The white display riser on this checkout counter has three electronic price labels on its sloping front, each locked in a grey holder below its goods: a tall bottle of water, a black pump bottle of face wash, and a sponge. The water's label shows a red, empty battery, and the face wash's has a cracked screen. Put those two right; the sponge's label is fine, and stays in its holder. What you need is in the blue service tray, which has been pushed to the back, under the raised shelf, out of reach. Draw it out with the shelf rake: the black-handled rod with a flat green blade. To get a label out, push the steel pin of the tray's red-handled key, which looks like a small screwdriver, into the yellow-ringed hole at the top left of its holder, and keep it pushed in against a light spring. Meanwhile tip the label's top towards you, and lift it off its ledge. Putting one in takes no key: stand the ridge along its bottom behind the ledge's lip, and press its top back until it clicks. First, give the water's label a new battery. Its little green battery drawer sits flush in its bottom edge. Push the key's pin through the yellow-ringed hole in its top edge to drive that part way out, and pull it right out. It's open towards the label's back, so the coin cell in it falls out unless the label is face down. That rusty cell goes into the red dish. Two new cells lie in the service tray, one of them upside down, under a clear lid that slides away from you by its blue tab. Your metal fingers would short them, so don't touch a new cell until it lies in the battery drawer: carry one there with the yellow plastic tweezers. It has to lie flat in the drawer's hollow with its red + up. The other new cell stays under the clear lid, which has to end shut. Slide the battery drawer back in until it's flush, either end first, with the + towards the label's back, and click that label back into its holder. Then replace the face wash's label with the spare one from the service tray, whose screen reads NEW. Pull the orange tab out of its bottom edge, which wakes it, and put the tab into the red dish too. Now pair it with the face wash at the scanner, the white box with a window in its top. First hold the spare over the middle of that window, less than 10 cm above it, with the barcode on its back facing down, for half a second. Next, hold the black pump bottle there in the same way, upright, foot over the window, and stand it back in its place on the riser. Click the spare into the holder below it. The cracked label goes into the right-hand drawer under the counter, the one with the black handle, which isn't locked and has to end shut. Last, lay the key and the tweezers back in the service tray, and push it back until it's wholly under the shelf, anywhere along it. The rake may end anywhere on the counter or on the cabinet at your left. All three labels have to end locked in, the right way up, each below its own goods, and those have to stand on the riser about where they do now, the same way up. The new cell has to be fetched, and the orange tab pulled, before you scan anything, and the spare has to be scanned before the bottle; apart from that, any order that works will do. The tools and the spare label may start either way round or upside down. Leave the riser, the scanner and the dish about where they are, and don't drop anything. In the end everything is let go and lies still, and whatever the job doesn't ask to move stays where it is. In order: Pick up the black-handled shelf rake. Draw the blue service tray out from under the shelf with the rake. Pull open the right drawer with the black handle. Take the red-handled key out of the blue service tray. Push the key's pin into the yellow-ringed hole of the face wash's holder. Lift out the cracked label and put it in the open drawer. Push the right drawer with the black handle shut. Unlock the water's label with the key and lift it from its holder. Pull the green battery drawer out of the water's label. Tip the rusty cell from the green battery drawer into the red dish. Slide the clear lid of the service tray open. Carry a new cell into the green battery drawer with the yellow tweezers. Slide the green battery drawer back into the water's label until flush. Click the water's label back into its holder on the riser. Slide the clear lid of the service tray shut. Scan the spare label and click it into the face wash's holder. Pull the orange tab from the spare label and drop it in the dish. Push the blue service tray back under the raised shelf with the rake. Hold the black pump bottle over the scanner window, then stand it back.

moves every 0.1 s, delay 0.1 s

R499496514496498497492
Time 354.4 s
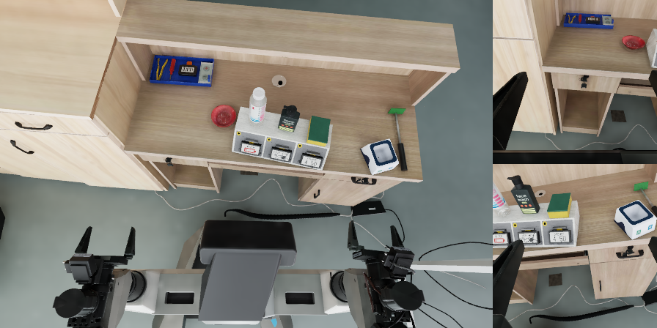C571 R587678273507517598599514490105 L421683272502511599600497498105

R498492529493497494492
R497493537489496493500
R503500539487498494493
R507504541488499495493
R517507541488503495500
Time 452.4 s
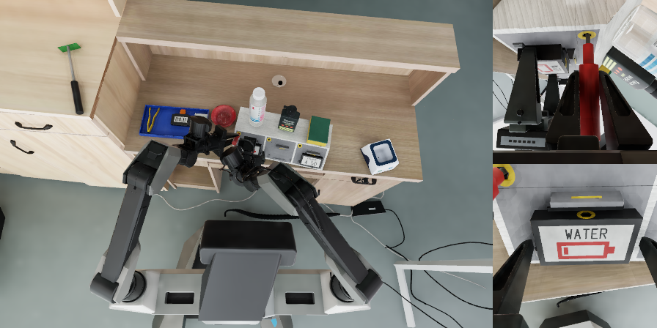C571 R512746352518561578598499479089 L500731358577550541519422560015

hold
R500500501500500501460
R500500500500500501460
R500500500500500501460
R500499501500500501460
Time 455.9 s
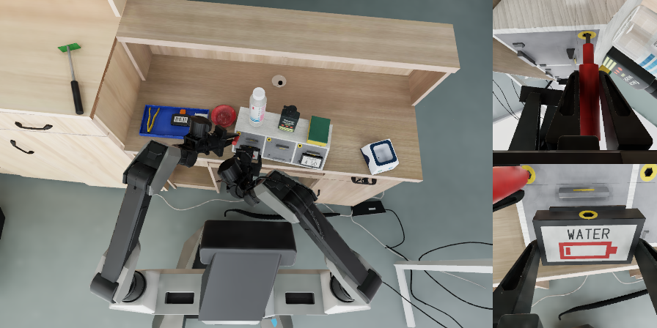C571 R510738345518549585598500479076 L500731358577550541519422560015

R509474492502495496490 L502497496
R503477497504492495490 L501493491
R501483498504488490490 L500490485
R503487497503487487490 L497481478502502501490
R503488499504488487490 L494476473505505502490
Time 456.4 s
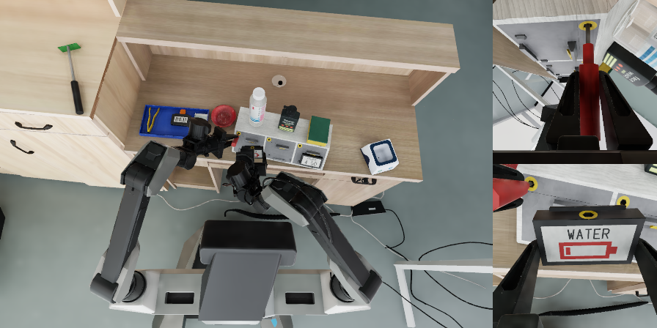C571 R514729341512544589598483496076 L499729355576551542519422560016

R502487500504487488490 L495479474509509504490
R501489499504487488490 L496486478512512505490
R502489499504487488490 L498493480513514505490
R502489499504487488490 L498496481512513505490
R503490499503487487490 L497494483513513505490
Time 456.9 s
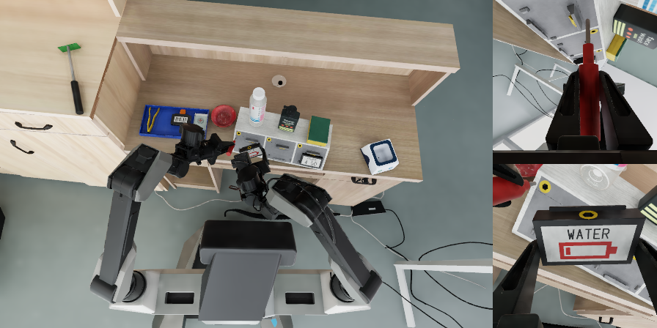C571 R513724340500537593591461516076 L497724346578550539533415542016

R502490500504488488490 L496493483513513505490
R502491500504488488490 L496494483513512505490
R502493499504487488490 L497494483513512505490
R503494499503487487490 L497495483512513505490
R503494500504487487490 L497494483512513505490
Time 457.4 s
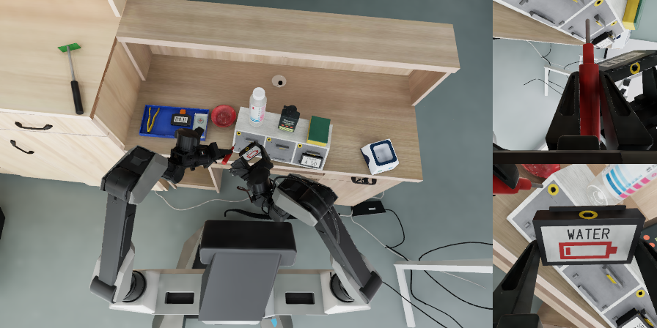C571 R513720339484534593570438535076 L495722339581549533549413508016

R503493500504487488490 L496494483512513505490
R503494500504488488490 L496495482512513506490
R503495500504488487490 L496495482513513506490
R502496500504487487490 L497494482513513505490
R503496500503487487490 L497494482512513505490
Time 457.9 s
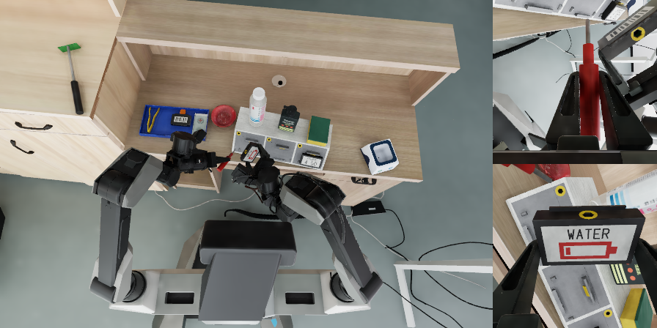C571 R512718338471534589545422544076 L493721332582550527556420478016

R503496500503487488490 L497495482512513505490
R503496500504487488490 L497494482512513505490
R503497500504488487490 L498494481512513505490
R503498500503488487490 L498494482513513505490
R502496501504487488490 L499494482513513505490
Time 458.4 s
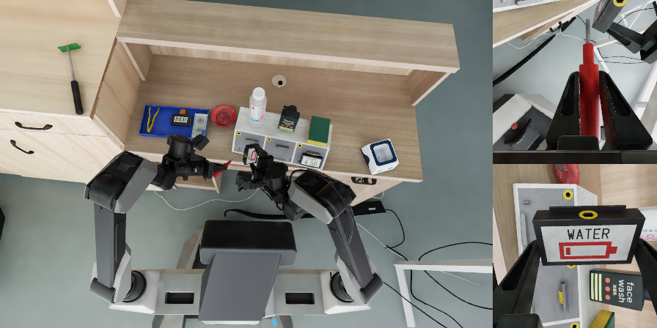C571 R512718336457539581509412547076 L490720325582553521555437445016

R502496502504487488490 L504494486512513505490
R503497501504488487490 L510494490512513505490
R502497501503491491490 L513495496507508503490
R501496502502494495490 L513495501502503500490
R501497503502496496490 L511496503
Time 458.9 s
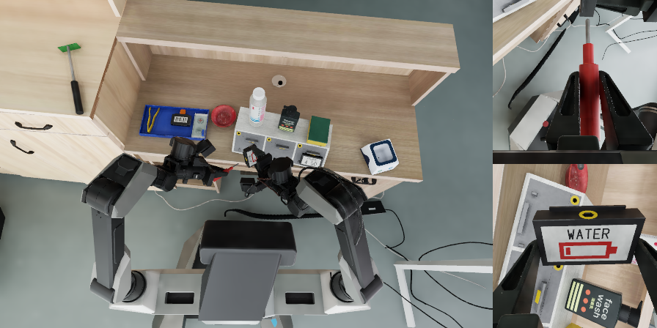C571 R513718335449545573481411542076 L492719321581556516548452427016

R501497503502497497490 L509498502
R501498502501497497490 L509499501
R501498501501496497490 L510499501
R501498502501497498490 L509498501
R501498503 L506498499
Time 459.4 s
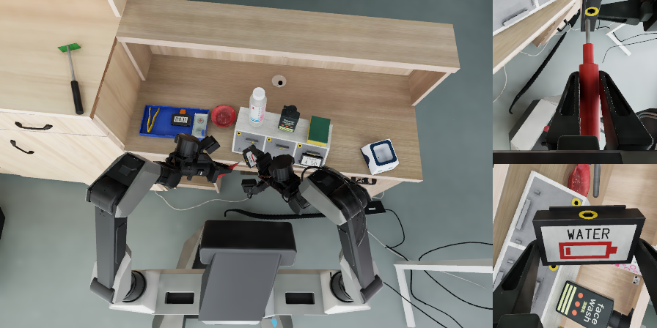C571 R513718335448548570472412539076 L495718323581556517548452426016

R500498502 L504498497
R500498502 L503499497
R500499502 L503499497
L503499497
L502498497
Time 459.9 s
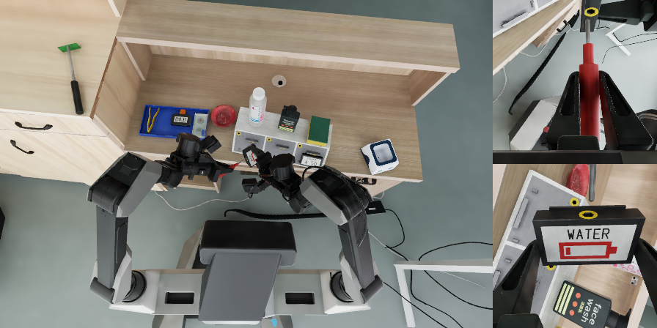C571 R513717335447548570472412538076 L496718324581556516548452426016

L501499498
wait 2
L501499500
L502499500
L503500500
L504500501
L503499502
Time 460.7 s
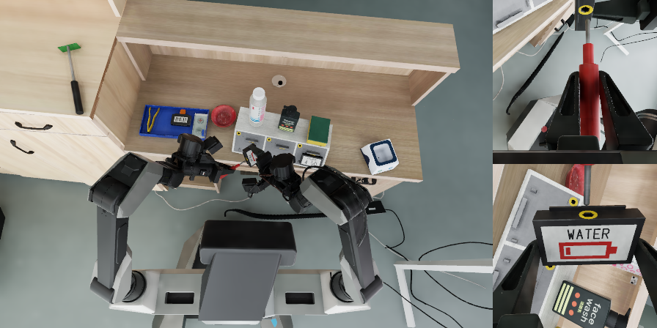C571 R513717335447547571472412538076 L497718323582556515547451426016

hold
hold
hold
L500501502
L500501502
L500501503500500501490
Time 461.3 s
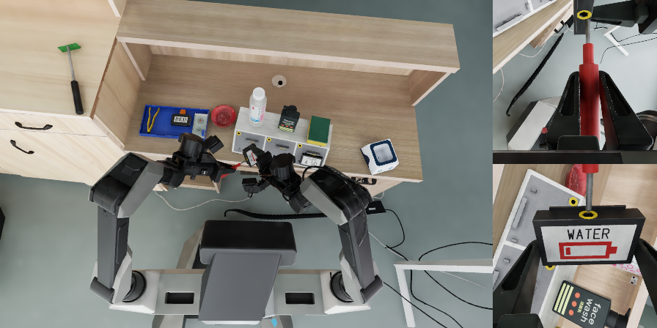C571 R513717335447547571472412538076 L498718323582556515547452426016

L500500503
L502500504
L503500504
L504500503
L504500502
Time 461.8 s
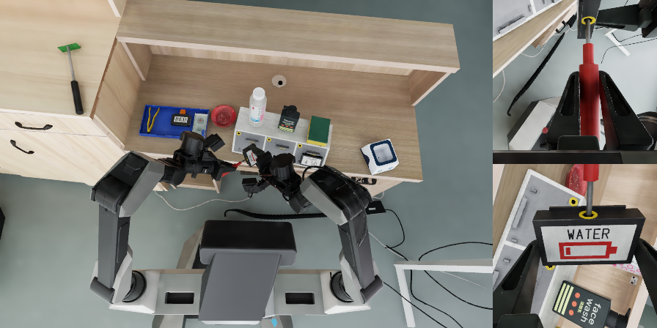C571 R513717335447547571472412538076 L499718325581556516548452426016

L505500503
L506500504
L506500504
L506500504
L506500504
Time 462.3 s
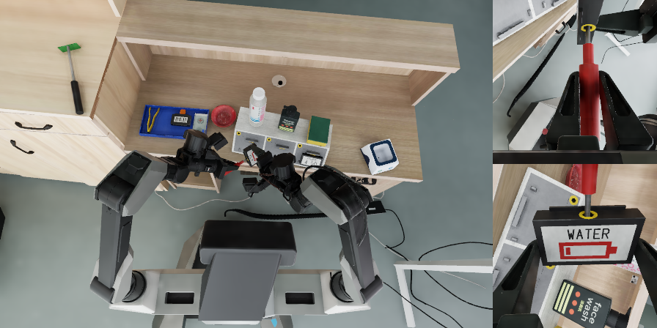C571 R513717336448547571472412538076 L501718326581557515548452427016

L506500504
L506500504
L507500504
L506499504
L503499502
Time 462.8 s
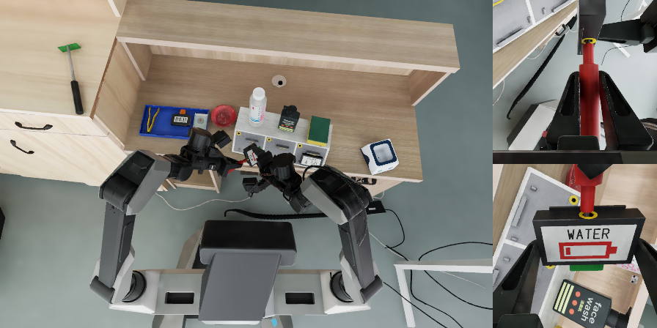C571 R513717336448547571472412538076 L503718328581557515548452426016

hold
hold
hold
L491499494
L481498487
L470500481
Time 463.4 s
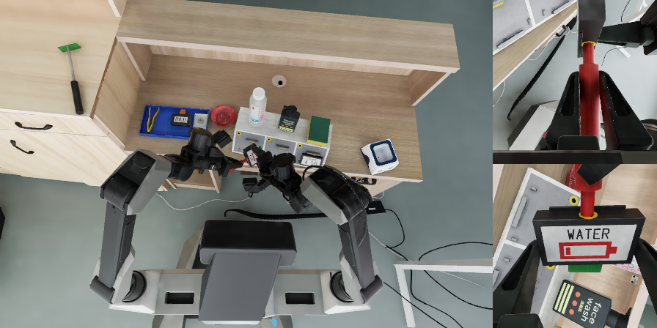C571 R513717336447547571472412538076 L503718327581556516547452426016

L465500479500499501490
L469501482
L470504498501495502490
L468508514502491504490
L465511522502489505490
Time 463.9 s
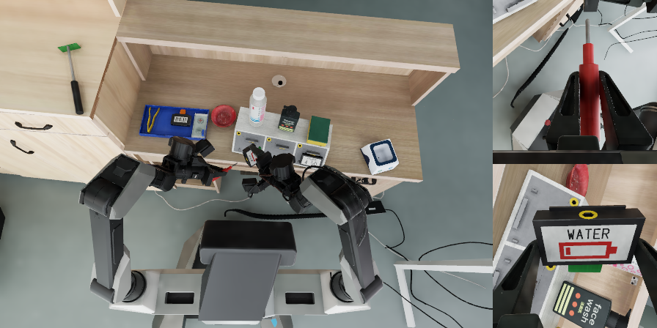C571 R513717335447547570472412538076 L489719322579558519551454428015

L476507514501493504490
L478507516502493504490
L475508521503492505490
L469511526503489505490
L478507519502492503490
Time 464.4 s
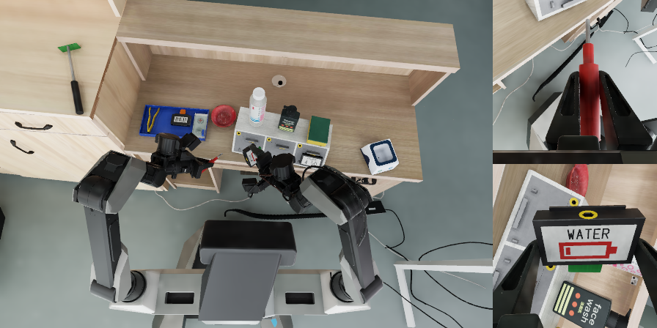C571 R513717335447547570472412538076 L479722330572562530562460433016

R499489502503497502490 L479507518502493504490
R499479504506495505490 L475508522502491505490
R500472507508495507490 L469510527503489505490
R502480506506497505490 L478507518502493503490
R501481505506496504490 L479507518502493504490
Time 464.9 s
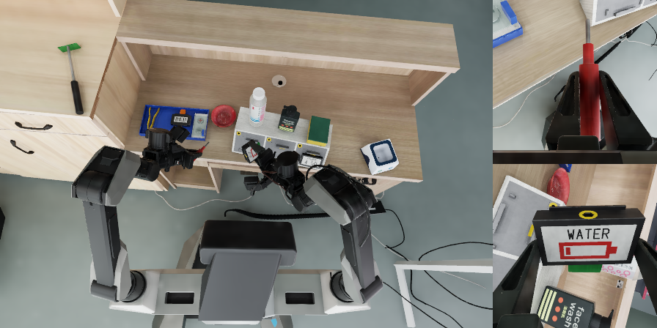C571 R512711337441540570475408531076 L468726341562565543575468442016

R500477505507495505490 L475508522502491505490
R500471507508494507490 L469510527503489505490
R501479506506497505490 L477507518502493503490
R501479507506497505490 L478507518502493503490
R499476506507495505490 L474508522502491505490
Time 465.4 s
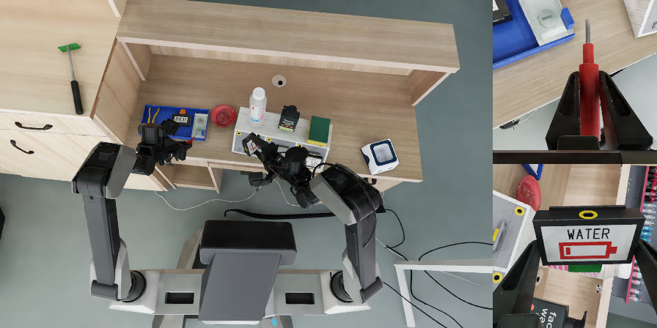C571 R511701339431526568481404519076 L457730351551567554584475452015

R500470508509494507490 L469510526503489506490
R501478506506497505490 L478507517502492503490
R502480506506497505490 L479507517501493503490
R500477505506495506490 L474508522502491504490
R500471508508494507490 L468510527503489505490
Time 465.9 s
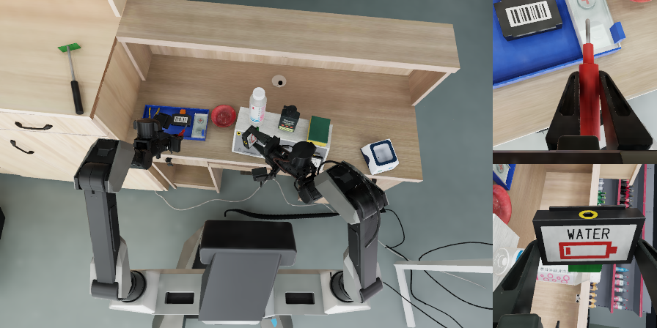C571 R510691341424513563489401507076 L447733361538568562591483463015

R501480506506497504490 L477508516501492504490
R502490504503499502490 L479507517502493504490
R501497501 L475508521502491504490
R501498501 L469508527503489505490
L477508517502493503490
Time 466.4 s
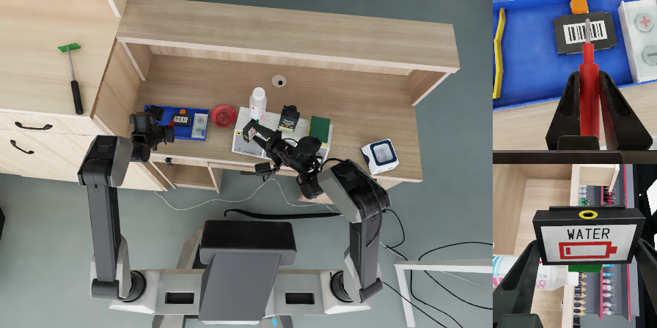C571 R510685343421505560493400500076 L436737372523568570597492476015

L479510516502494503490
L477512518502492504490
L475513520502492504490
L482510514501494502490
L489512509500497501490
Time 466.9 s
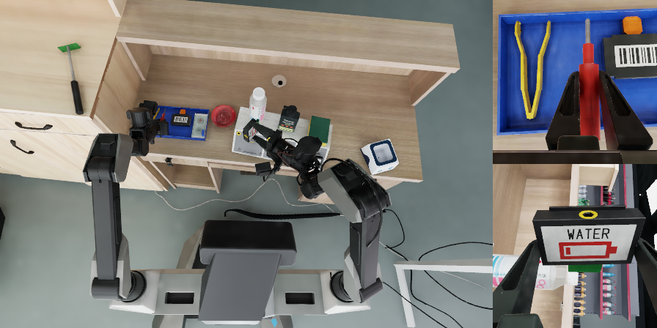C571 R510685343420505560494400500076 L427742381510566574599498488016

L495514506
L496515504
L496513502500499501490
L496509502
L496506502
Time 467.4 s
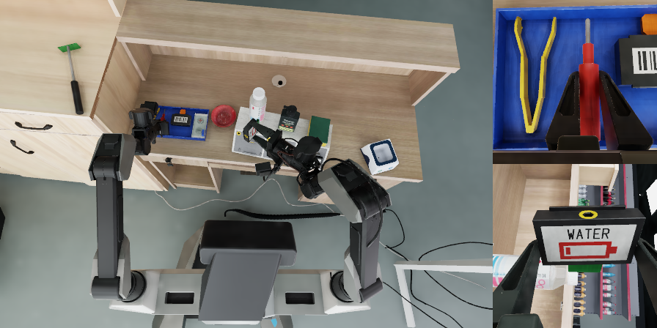C571 R511685343420505560494400500076 L426747384509566574599499489016

L496506501
L496506501
L496508501
L496507501
L496504500500499500515
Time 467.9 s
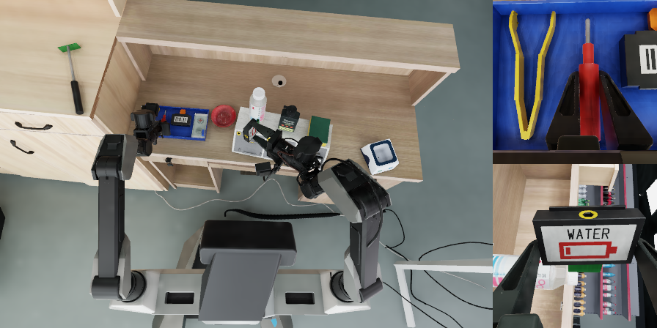C571 R511685343420505560494400500076 L425751384508566574599499490016

L496501500500499500515
L496499500500499500513
L496500500
L496500500
L496500500
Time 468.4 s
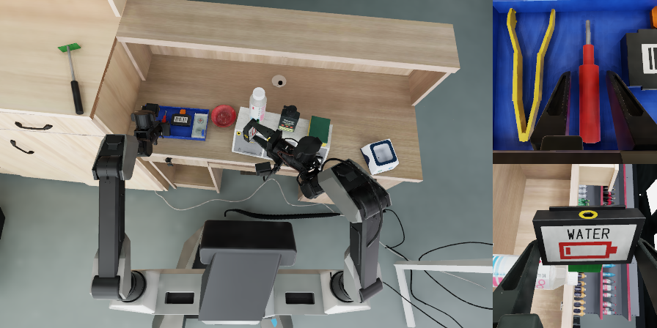C571 R511685343420505560494400500076 L425751384508566575599499490029

L497500500
hold
hold
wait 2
L505480488499502498500
L509461475499503495500
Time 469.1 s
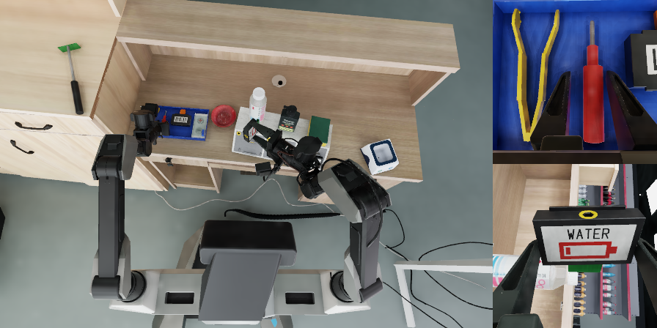C571 R511685343420505560494400500076 L425751384508566574600499490029

L520456474497504489508
L529463479495506485508
L533474480492507483510
L536480480491508483507
L536478483492507483510
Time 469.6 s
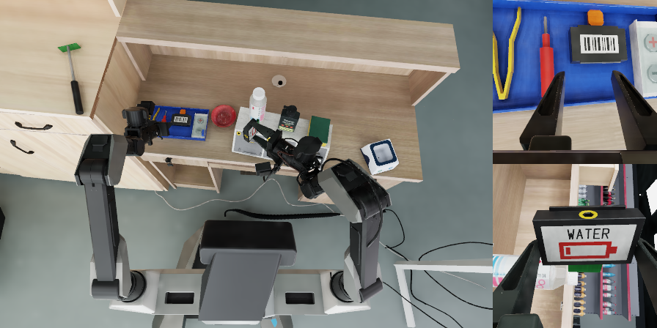C571 R511685343420505560494400500076 L434735374528568567596476484041

L536474485494507483507
L536474485494508483509
L535475484493508483506
L534476483493507483509
L535475485494507483507
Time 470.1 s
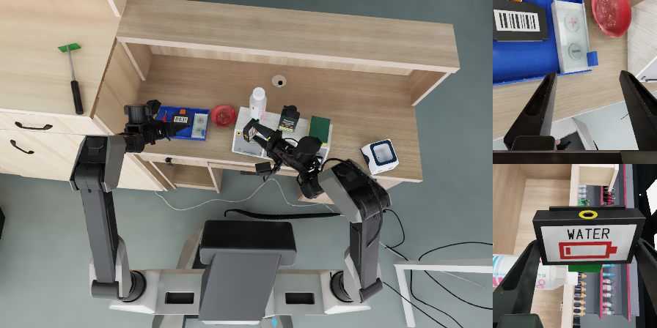C571 R511685343420505560494400500076 L450724365556564553582446480055

L535475484494507483510
L536478482493508483507
L535477482493508482509
L535476483493508482506
L534477483494507483509
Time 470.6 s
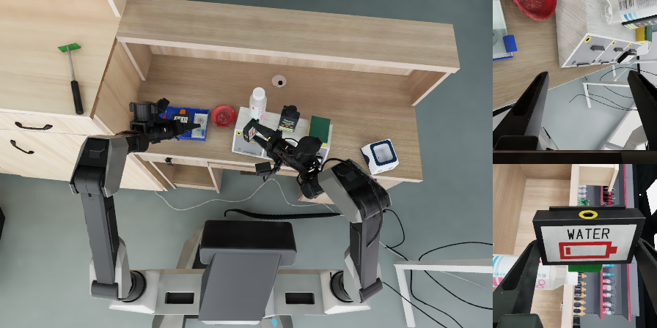C571 R511685343420505560494400500076 L466712358578549538558421481069

L535476482494507483507
L536477481494508483510
L535477481494508483507
L535478481493508483509
L535480480493508483506
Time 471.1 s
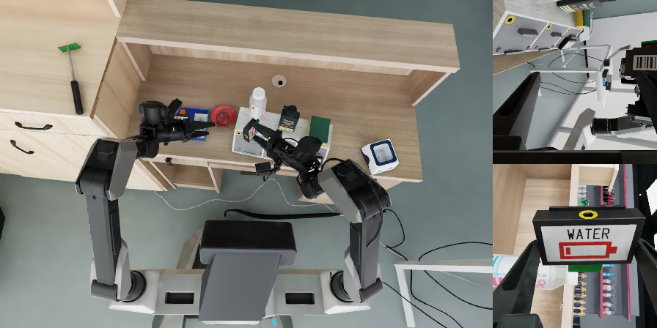C571 R511685343420505560494400500076 L481700351593526525530405488084

L535480480494508483510
L535481480494508483507
L535483480493508483509
L535482480494508483506
L522492486497506490500
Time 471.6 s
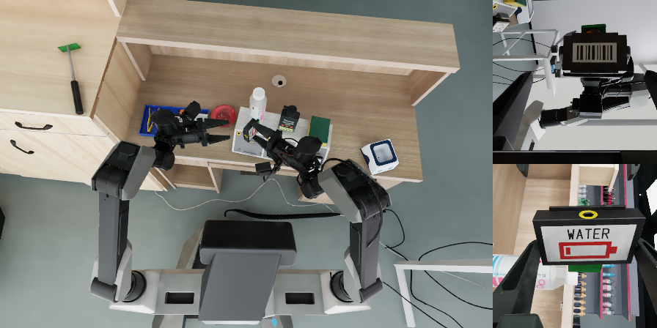C571 R511685343420505560494400500076 L495688344599501514501400498096

L510501492500503498500
L502503498
L501502498
L501501498
L501501498
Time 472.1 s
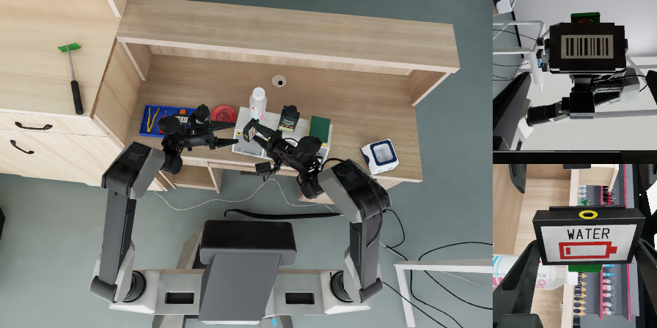C571 R511685343420505560494400500076 L501686340599493509493400501099

L501501498
hold
hold
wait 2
L508498500500500499491
L514497501501500499491
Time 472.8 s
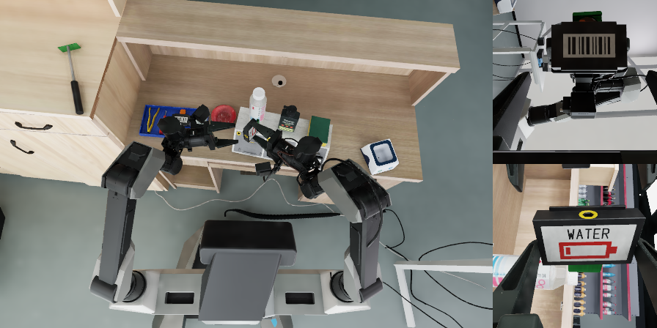C571 R511685343420505560494400500076 L501686340599493509493400501098

L517497500501501500494
L514498501
L510498501
L508499501
L508499501
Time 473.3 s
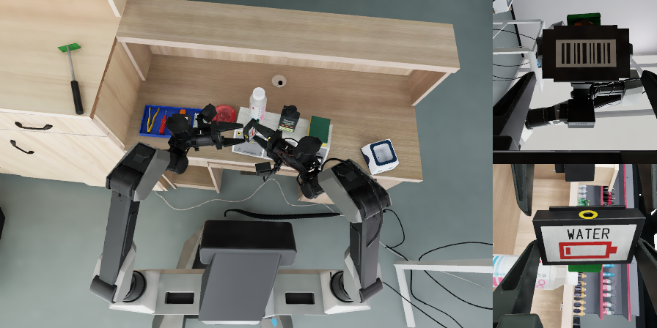C571 R511685343420505560494400500076 L506685340599493508493400500091

L508500501
L509500501
L508500501
L505500501501500500460
L502500501501500500460
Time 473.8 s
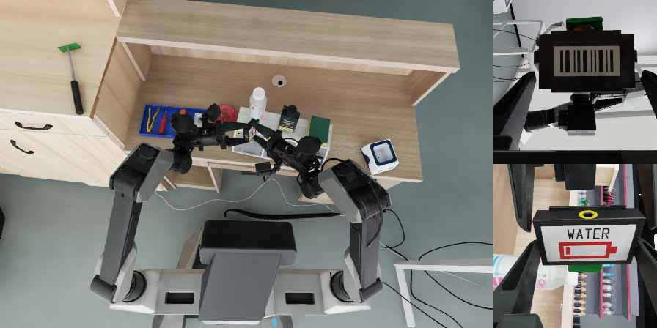C571 R510685343420505560494400500076 L510685340599493508493400500084

L501500501500500499460
L501499501500500499460
L501500501500500500460
L501499501501500500460
L501498501
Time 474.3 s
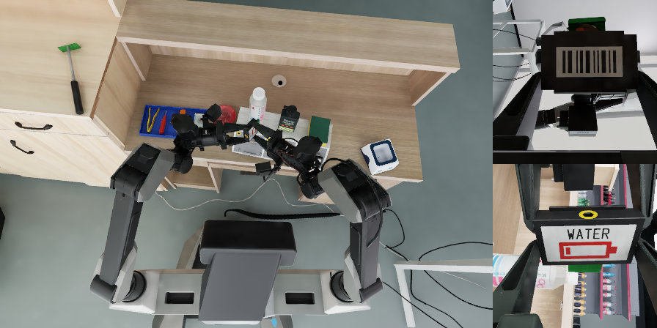C571 R511685343421505561494400500076 L510685340599493508493400500076

hold
hold
hold
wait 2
R500500499500500500523
R500500499500500500523
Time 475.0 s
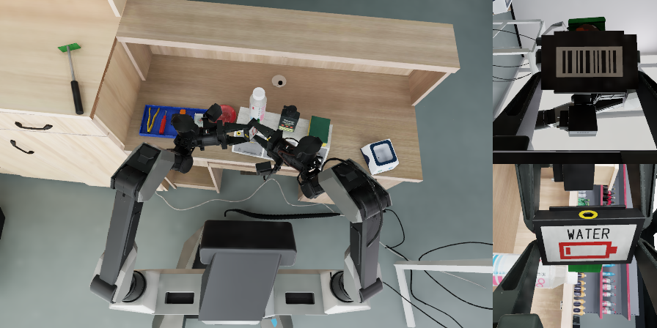C571 R511685343421505561494400500076 L510685340599493508493400500076

R499500500500500500520
hold
hold
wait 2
R512501491498500500500
R524500482497500500500
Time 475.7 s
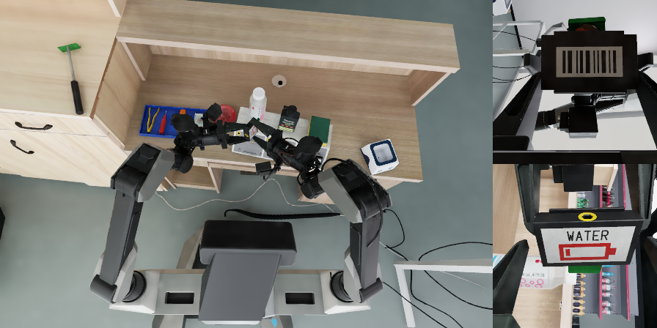C571 R511685342420505560494400500098 L510685340599493508493400500076

R528498480497500500500
R521496489492500503495 L497501499506503502490
R513498494485499504495 L495502498513505505490
R508500498483498504493 L494502500516505506490
R506497499483498505500 L493500503516504506490
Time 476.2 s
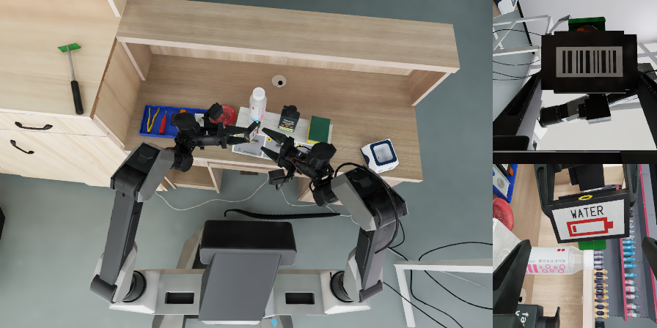C571 R519686335418512557498402518093 L510687339600497503497401488076

R505497501483499505493 L494498502516505506490
R504498501484498504495 L494498502516505506490
R503498501484498504493 L493498502516505505490
R503499502483498504500 L493499502516505505490
R502499502483498505494 L493499502516505506490
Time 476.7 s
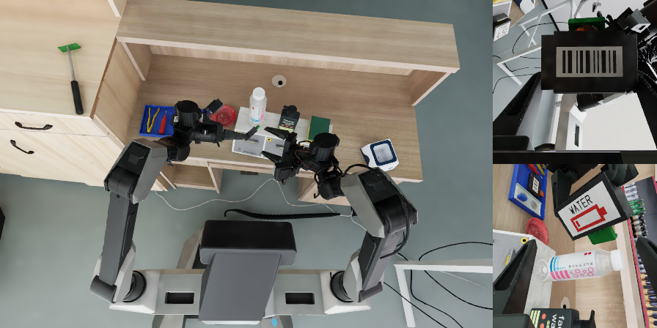C571 R519687335415522547504412548083 L508689338600507493504409458076

R502500502483499505500 L494498501515505506490
R502502502483498504493 L494498501515505506490
R502502502483498504495 L494500502515505506490
R502502503482498504493 L494501503515504506490
R501503503482498504500 L494502503515504506490
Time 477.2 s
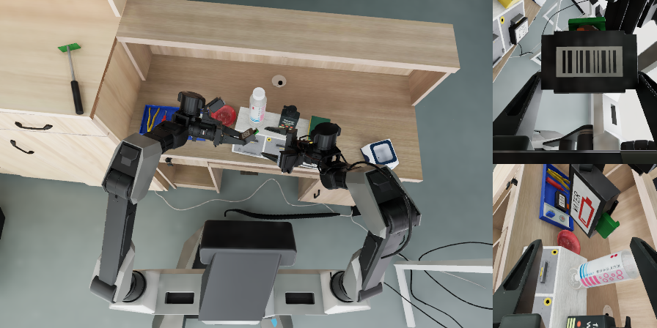C571 R519687334411527536508432573073 L506689337597519486505426433076

R501504503482498504493 L495503501515505506490
R501505503482498504496 L495503500515505506490
R501505503482498504494 L495502500515505506490
R500505503482498504495 L495502500515505507490
R500505503482498504493 L496502501516505506490
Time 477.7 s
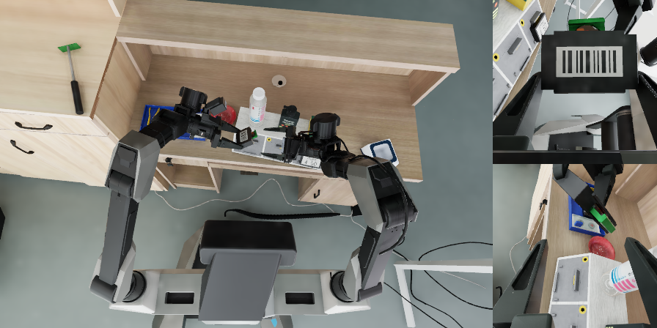C571 R519688334407529522509459591063 L504691337593533485504450414076

R499506503482498504495 L496502500516505506490
R499506503482498504493 L497502499515506506490
R498507502481498504495 L497501498515506506490
R495507502486498503494 L498500499512504504490
R493507502492499502500 L498501498508503503490
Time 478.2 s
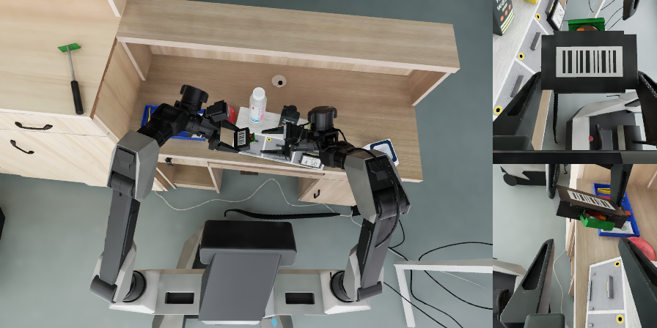C571 R518689335404526511507487599054 L503693337588545488499474403076

R492506502494499501500 L498498498506502502490
R492504500495499501500 L498499498505502503490
R492504500495499501500 L498500498505502503490
R493504500496499501500 L499500498503501502490
R496503500 L498499498509503503490
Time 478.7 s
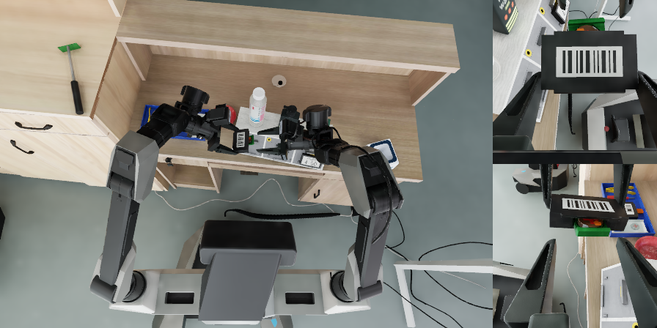C571 R515691335403525507507498600050 L502695337585551490496486401076

R498502500 L497500498515505505490
L498499498509503503490
L499498498
hold
hold
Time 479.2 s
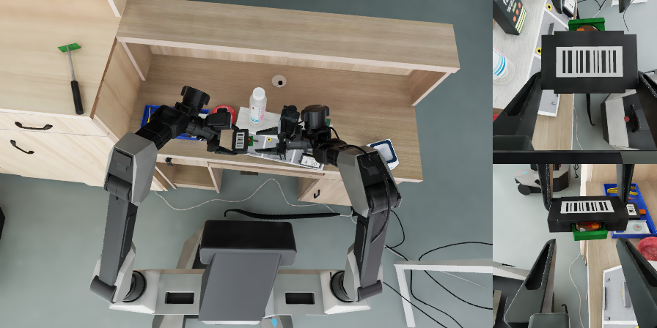C571 R514691335403524506506500600050 L501695337582556494493500400076

hold
L499498500
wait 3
R497502501500500500491
R494503502500500500491
R492504502501500500495
R492504502
R495504501
